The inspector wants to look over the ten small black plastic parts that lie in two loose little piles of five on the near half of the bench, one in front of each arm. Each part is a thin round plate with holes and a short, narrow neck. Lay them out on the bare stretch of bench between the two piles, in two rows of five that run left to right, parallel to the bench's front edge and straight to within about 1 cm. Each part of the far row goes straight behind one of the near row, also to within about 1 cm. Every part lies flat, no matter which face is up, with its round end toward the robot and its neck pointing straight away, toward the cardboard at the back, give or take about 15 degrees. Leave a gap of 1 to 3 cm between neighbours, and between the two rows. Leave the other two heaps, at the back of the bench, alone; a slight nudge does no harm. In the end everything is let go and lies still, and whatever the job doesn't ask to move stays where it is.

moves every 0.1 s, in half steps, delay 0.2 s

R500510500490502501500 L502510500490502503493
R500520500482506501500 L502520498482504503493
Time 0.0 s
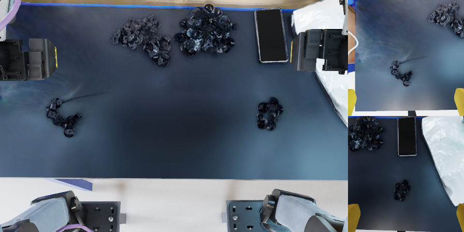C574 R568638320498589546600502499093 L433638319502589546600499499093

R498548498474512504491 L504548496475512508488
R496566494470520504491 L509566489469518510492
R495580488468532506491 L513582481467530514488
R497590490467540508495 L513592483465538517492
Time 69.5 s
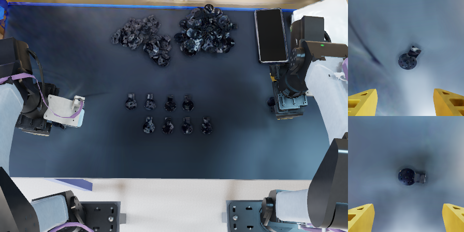C574 R563699320501600506505506400064 L425698311498600507485507401051

R498582496488500503500 L502586496486502495500
R498560502 L500564500492500497500
R498538504 L502542500
R498530500 L502534494
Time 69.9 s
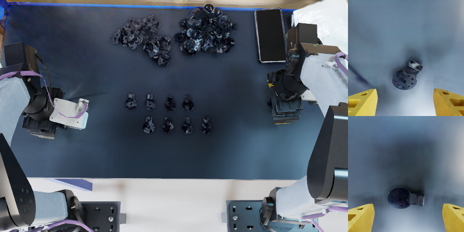C574 R563708320500600500505500400064 L425707311500600501485501401051

R496526494 L503530490
R495526490 L505530488494502496500
R495526488 L505530486492502497500
R495526488494500502500 L505530484492502497500
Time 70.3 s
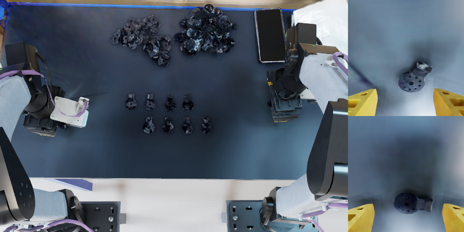C574 R563709321501600502505502400064 L425707313499600503485503401051

R495520492 L505524486494502496500
R496510498 L504512494
R498504500500500502464 L502504500500500500464
R498504500500500502464 L500502502500500500464
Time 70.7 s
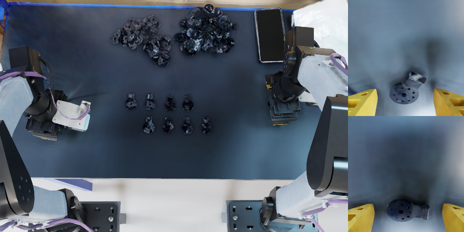C574 R563712320500600499505499400064 L426711310500600499484499401051

R498504496498500502480 L502500500500500498481
R498504496498500502489 L502500498500500498487
R498504496498500502489 L502500498500500498487
R498504496498500502489 L502500498500500498487
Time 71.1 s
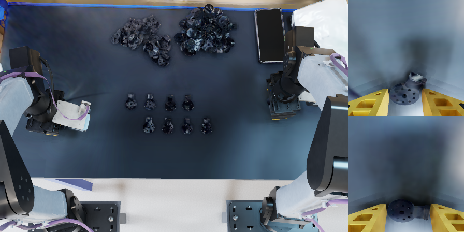C574 R563712320500600500505500400040 L426711311500600500484500401028

R498486496502500500490 L502482498502500500490
R498466498504500500490 L502464500506500500490
R498438498510500499490 L500434500510500501490
R498408498514500499490 L500406500514500503490
R498416498514500499490 L500416500512498503490
R498440500508500499490 L500442496506498504490
R498468498 L501470488
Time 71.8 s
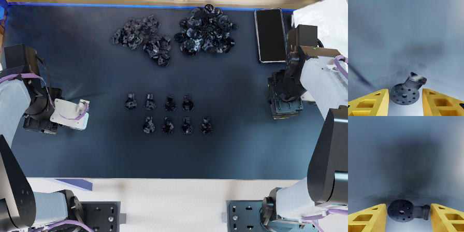C574 R563704320501600506505506400040 L425702312499600507484507402028

R498478498 L501480488
R498478500 L500478494
R498478502 L500478496
R498480504 L498480500
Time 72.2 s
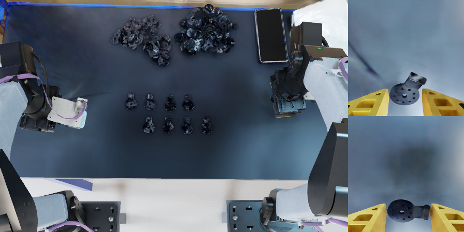C574 R563703319501600505505505400040 L426701311499600506484505401028

R498484504 L498484502
R498488502 L498490500
R498494500 L498496500
hold
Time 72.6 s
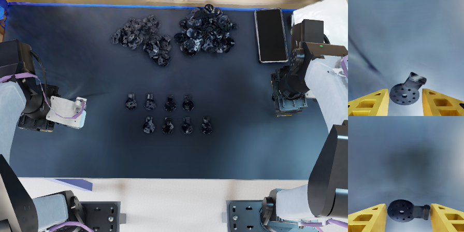C574 R563701320501600506505506400040 L426699311499600506484506402028

L496500502
L496500502
hold
hold
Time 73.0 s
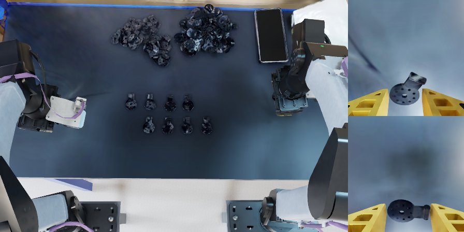C574 R563700320501600506505506400040 L426699310499600506484506401028

hold
hold
R500500502500456498490 L500500502502458496490
R500500502500410494490 L500500502504416494490
R500500502499372492490 L500500502503382492490
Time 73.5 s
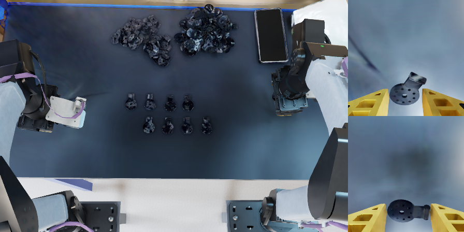C574 R563700320501600506508506400040 L425699310498600506488506401028

R498500502499352490490 L500500502503366492490
R500500502499344490490 L500500502503356490490
R500500502499338490490 L500500504503352490490
R500500502499336490490 L512500505503374492490
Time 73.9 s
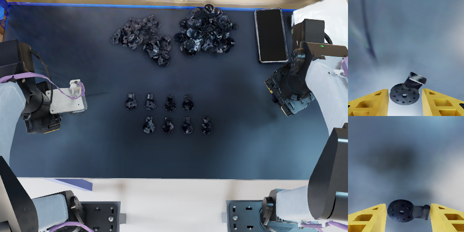C574 R564700319501600506564504423039 L426699309498600506545506411028

R500500502499334490490 L523502508503400492490
R500500502499334490490 L547502513501420492490
R500500502499332488490 L569504515501432492490
R490500507499362490490 L583504514501436492490
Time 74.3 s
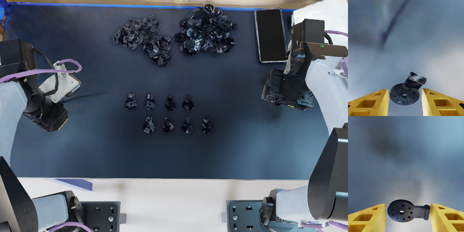C574 R565700319501600506600499499039 L430699310498600507586505450028

R483502509499390492490 L587504512501434492490
R455502515500414496490 L585506506499432492490
R434502523500426496490 L585506504499432492490
R420504524500434498490 L584508498499432492490
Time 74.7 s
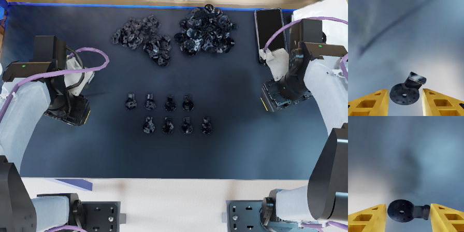C574 R563700320500600507589497546039 L443699311499600507596503471028

R417510520498440498490 L584508494497432492490
R419516512496444496490 L583510488497432492490
R416516508496444496490 L583512484495432492490
R416514506496444496490 L577520480494434494490
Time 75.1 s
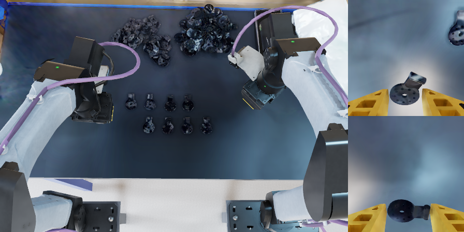C574 R547699324499600508566495575039 L459698309500600508600500502028

R418514504496446496490 L571526479494434494490
R418516498496446496490 L553540486492434497490
R417516492496446496490 L539550491492434499490
R427524487496446494490 L522564500492450501490
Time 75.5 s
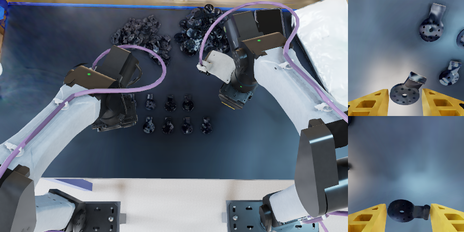C574 R535699325497600508546494588039 L469700305500600505597499526028

R435530487494446494490 L512574503492468503490
R455544491491446493490 L506560502494484502490
R468552496491446493490 L504544500496492500490
R482562501491460493490 L506528502
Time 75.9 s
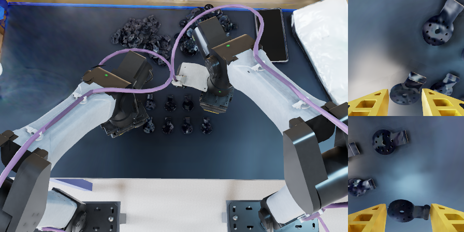C574 R524701322497600505521495598039 L472707305498600500589502545028

R488568507494474494490 L504524500
R493556509496484496490 L504524496
R494540506498490498490 L502524496
R496526504500492498490 L502522494
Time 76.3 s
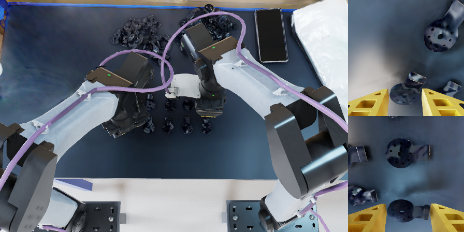C574 R522708322500600500507500600039 L472708306498600501588501547028

R498524500498494498490 L502516496
R498524500 L502506498
R498524498
R500520498
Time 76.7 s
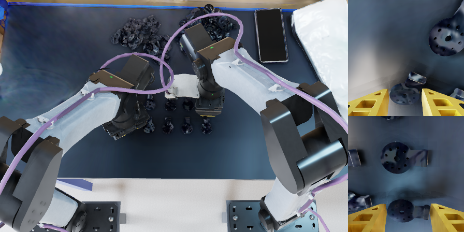C574 R522709323500600501505499600039 L472710306498600500588502547028

R500512498
R500508498 L500500498500500500514
R502506496 L500498498500500500512
R502504496 L500478498502500498509
